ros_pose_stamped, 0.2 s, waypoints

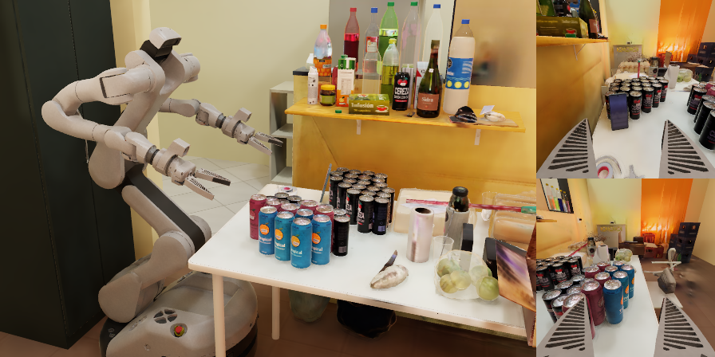R 346 -254 222, 94 2 -35, 2 -100 0, 119. L 348 268 218, 93 2 -36, 1 -100 -2, 119. Base. Camera 1053 -1678 837, -33 88 -34, 94 35 0
right_pose: {position: {x: 0.3455, y: -0.2540, z: 0.2224}, orientation: {x: -0.821, y: -0.006, z: -0.570, w: 0.006}}
right_gripper: {position: 0.1191}
left_pose: {position: {x: 0.3476, y: 0.2678, z: 0.2178}, orientation: {x: -0.825, y: 0.003, z: -0.566, w: 0.013}}
left_gripper: {position: 0.1188}
base: {forward: 0.0000, left: 0.0000, turn_left: 0.000}

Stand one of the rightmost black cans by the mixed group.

right_pose: {position: {x: 0.3454, y: -0.2540, z: 0.2223}, orientation: {x: -0.821, y: -0.006, z: -0.570, w: 0.006}}
left_pose: {position: {x: 0.3475, y: 0.2678, z: 0.2176}, orientation: {x: -0.825, y: 0.003, z: -0.565, w: 0.013}}
left_gripper: {position: 0.1187}
base: {forward: 0.0099, left: 0.0004, turn_left: 0.000}
